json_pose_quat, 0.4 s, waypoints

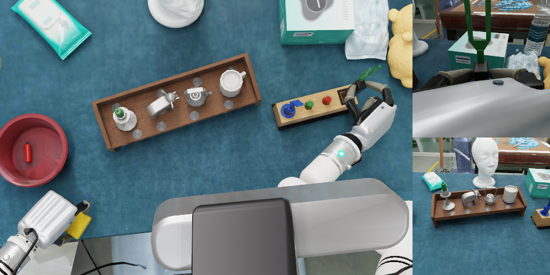R 432 -377 161, 96 16 -22, 16 -99 -1, 17, tips -6 78 129, -6 121 135, -14 89 83, -31 89 77, -50 95 73. L 210 279 70, -16 -21 -96, 79 -62 0, 55, tips -6 56 131, -5 132 138, 6 83 82, 24 84 76, 43 90 74. Camera 210 -16 1111, 15 -2 -99, -12 -99 0
{"right": {"position": [0.432, -0.377, 0.161], "rotation": [0.054, -0.778, -0.057, -0.623], "gripper": 0.017, "thumb": [-0.006, 0.078, 0.129], "index": [-0.006, 0.121, 0.135], "middle": [-0.014, 0.089, 0.083], "ring": [-0.031, 0.089, 0.077], "little": [-0.050, 0.095, 0.073]}, "left": {"position": [0.210, 0.279, 0.070], "rotation": [0.060, 0.892, 0.433, -0.119], "gripper": 0.055, "thumb": [-0.006, 0.056, 0.131], "index": [-0.005, 0.132, 0.138], "middle": [0.006, 0.083, 0.082], "ring": [0.024, 0.084, 0.076], "little": [0.043, 0.090, 0.074]}}

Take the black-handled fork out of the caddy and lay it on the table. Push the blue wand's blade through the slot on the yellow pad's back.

{"right": {"position": [0.421, -0.413, 0.174], "rotation": [0.046, -0.863, -0.106, -0.491], "gripper": 0.000}, "left": {"rotation": [0.059, 0.891, 0.433, -0.119], "gripper": 0.007}}
